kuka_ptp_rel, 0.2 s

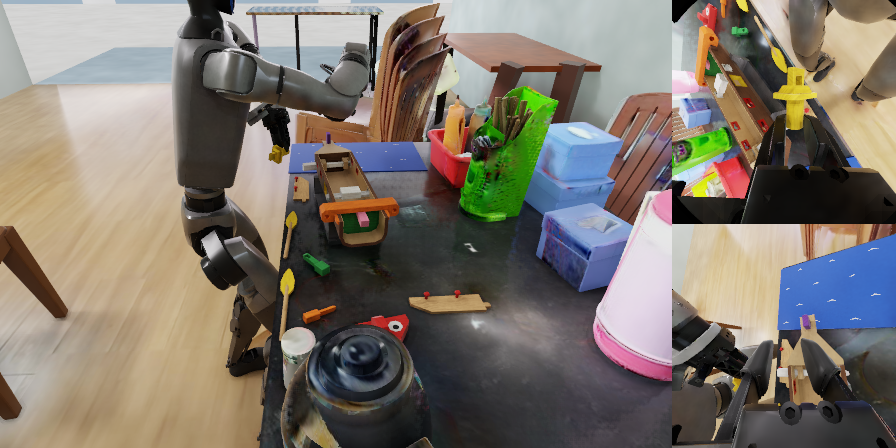R joints -83 -28 46 13 71 74 27, 259 72 185, -13 71 -69, 87 -26 -43, 31. L joints -69 86 -96 -45 15 -2 -25, 137 62 120, 1 -60 -80, -45 71 -54, 18. Camera -124 -886 519, 33 78 -54, 92 -39 0

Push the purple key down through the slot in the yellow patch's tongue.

R: PTP_REL {A1 -3.46, A2 3.37, A3 3.42, A4 0.52, A5 -3.23, A6 0.49, A7 -1.82}
R: GRIP(29.3)
L: PTP_REL {A1 -0.09, A2 -0.05, A3 0.03, A4 -0.06, A5 -0.11, A6 0.13, A7 -0.08}
L: GRIP(0.0)
